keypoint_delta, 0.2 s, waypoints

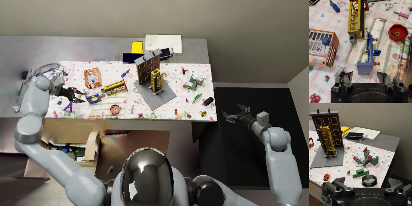R 406 975 428, -36 57 74, 91 2 42, 101. L -473 1137 573, 47 86 18, 37 0 -93, 59. Camera 1221, 0 90 43, 100 0 0

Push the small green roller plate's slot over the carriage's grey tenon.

L507511503503499495500499503
